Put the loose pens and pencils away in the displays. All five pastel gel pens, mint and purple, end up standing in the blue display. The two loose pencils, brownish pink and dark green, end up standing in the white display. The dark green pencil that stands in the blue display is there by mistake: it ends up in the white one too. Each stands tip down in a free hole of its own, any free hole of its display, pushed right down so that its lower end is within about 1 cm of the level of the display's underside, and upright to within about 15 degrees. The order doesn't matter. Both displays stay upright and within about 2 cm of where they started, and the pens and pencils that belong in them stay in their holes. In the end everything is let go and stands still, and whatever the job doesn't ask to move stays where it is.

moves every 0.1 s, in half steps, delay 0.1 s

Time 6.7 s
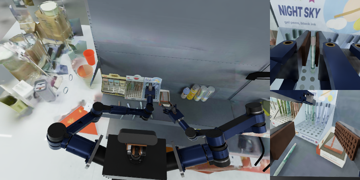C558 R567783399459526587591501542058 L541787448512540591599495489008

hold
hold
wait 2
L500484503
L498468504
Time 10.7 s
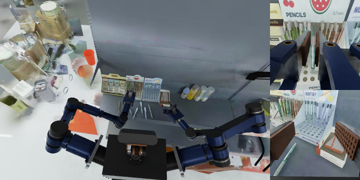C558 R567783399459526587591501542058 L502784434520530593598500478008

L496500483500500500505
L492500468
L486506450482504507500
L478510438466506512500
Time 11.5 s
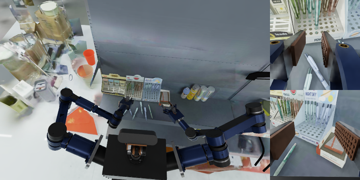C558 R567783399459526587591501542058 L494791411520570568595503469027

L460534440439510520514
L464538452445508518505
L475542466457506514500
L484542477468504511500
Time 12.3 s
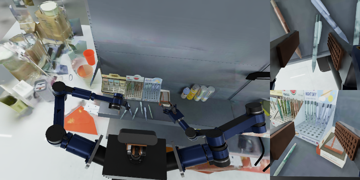C558 R567783399459526587591501542058 L484806397509598520591500459043

hold
hold
L498508494494500505481
L496514488488502507481
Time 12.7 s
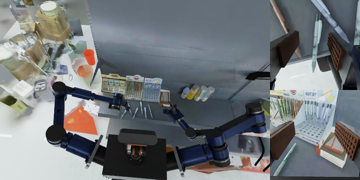C558 R567783399459526587591501542058 L484807396508598519591500459041

L494524477480504511487
L489532468474504516500
L496532475482504512500
L499530486489502506500
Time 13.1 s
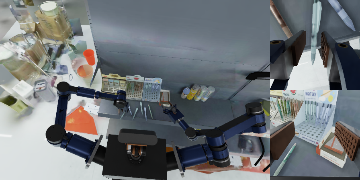C558 R567783399459526587591501542058 L483812391500600505590502456023

L498526491494502502500
L499520498
L499514498
L499510498
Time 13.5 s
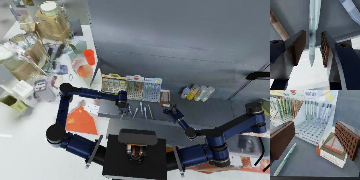C558 R567783399459526587591501542058 L482817390498600501589502455023

L500504500
hold
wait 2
L500502500501500502496
hold
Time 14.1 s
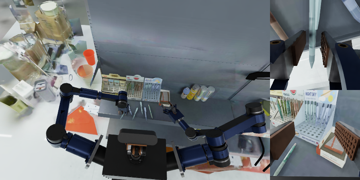C558 R567783399459526587591501542058 L482818390498600501589502455023

L500502500500500500495
L500502500500500500493
L500500500500500500493
L500500500500500500493
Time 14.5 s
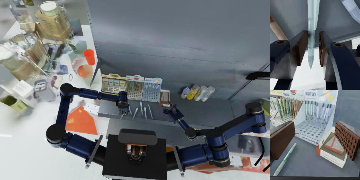C558 R567783399459526587591501542058 L483818389498600501589502455015

L498500501500500500494
L500500500500500500495
L500500500500500500495
L500500500500500500495
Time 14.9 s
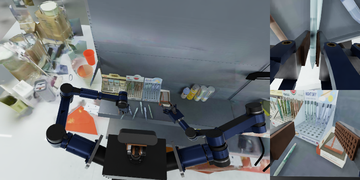C558 R567783399459526587591501542058 L483818389498600501589502455009

L500500500500500500495
L504488502502500499506
L509474505503500497500
L528458519518500491500
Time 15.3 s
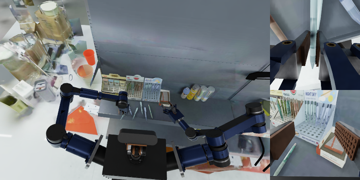C558 R567783399459526587591501542058 L483817389498600501589502455009

L544448529533500484500
L556452535539504479500
L563458540541504477500
L565464540539504479500
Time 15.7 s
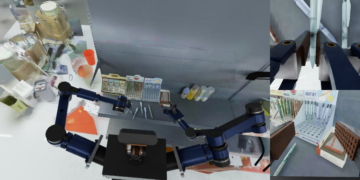C558 R567783399459526587591501542058 L493806397511596526589502455009

L568470540539504479500
L569476542541502477500
L569480542539502479500
L569482542539504479500
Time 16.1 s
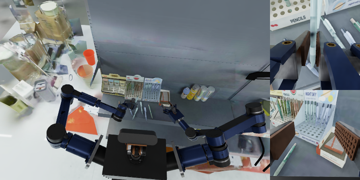C558 R567783399459526587591501542058 L508799407527580553589501454009

L568484543538502477500
L568486543538502477500
L568486543539502479500
L568490543539502479500
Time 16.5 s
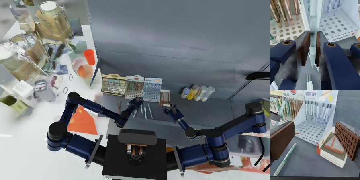C558 R567783399459526587591501542058 L522794418539555574588500453009

L569492545539502479500
L566496547539502479500
L566500547539502479500
L555506540533502484500
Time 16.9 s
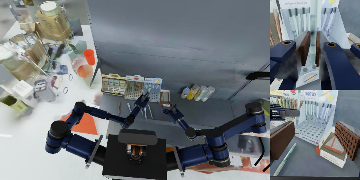C558 R567783399459526587591501542058 L537791428547523585588500452009

L548512534526500487500
L532516523515500493500
L522518511
L509510505
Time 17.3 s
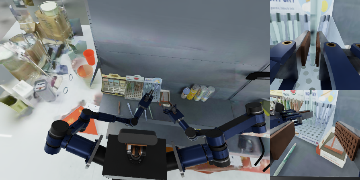C558 R567783399459526587591501542058 L545794435549506587587500451009

hold
hold
hold
L503504495
L508508491
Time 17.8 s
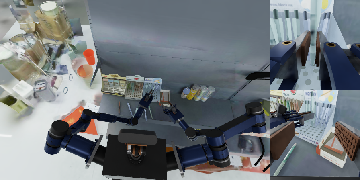C558 R567783399459526587591501542058 L546795435549506587587501451009

L507518492
L502524496
L500528497
L500530497
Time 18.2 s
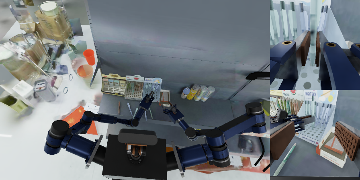C558 R567783399459526587591501542058 L547798434549506587587500451009

L499526498
L499522498
L500514500
L500504500
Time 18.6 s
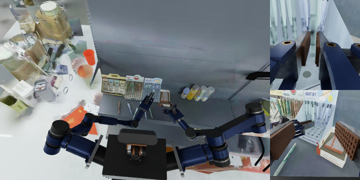C558 R567783399459526587591501542058 L547803434549506587587501451009

hold
hold
hold
hold
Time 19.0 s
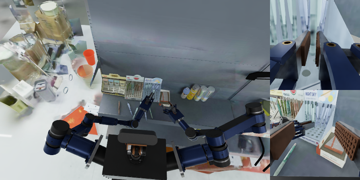C558 R567783399459526587591501542058 L547804433549506587587500451009

hold
hold
hold
L500500500500500500514
L500500497500500500509
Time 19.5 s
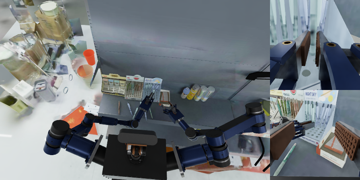C558 R567783399459526587591501542058 L547804433549506587587500451010

L490498488500500500506
L480498478
L459498469488496504500
L440496464475490507500
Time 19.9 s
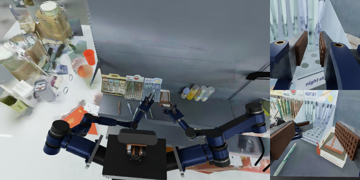C558 R567783399459526587591501542058 L545803429549508587587500451018

L418492458458484508500
L398490459446480513500
L389486464442480514513
L384482467442480514513
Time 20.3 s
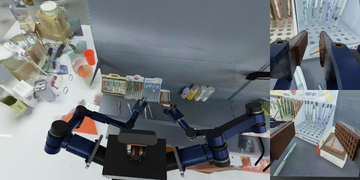C558 R567783399459526587591501542058 L525803420536541584593493464019

L379480474443478515519
L378480480441478516512
L379482484442478514512
L381482485444478514507
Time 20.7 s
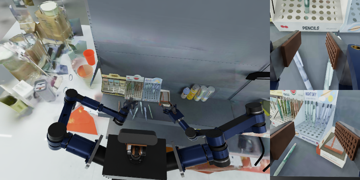C558 R567783399459526587591501542058 L499802414516578560598492484039

L393494488452480513505
L409502489455480511500
L428514491465484508500
L447516494475488504500
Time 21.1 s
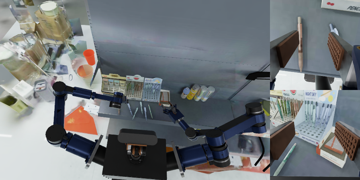C558 R567783399459526587591501542058 L478803410502596529600498499043

L467520493487494503500
L483520498
L493512498
L497504500
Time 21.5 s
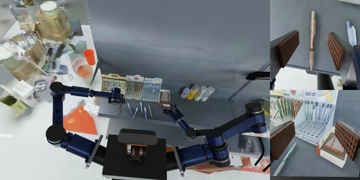C558 R567783399459526587591501542058 L472806409499598521600500503043

hold
hold
L498512491491500502481
L497522484484500503481
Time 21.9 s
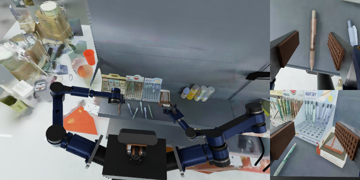C558 R567783399459526587591501542058 L472807409499598520600500503041

L498534481483498501487
L497540480481498502500
L497536487488498502500
L502528496
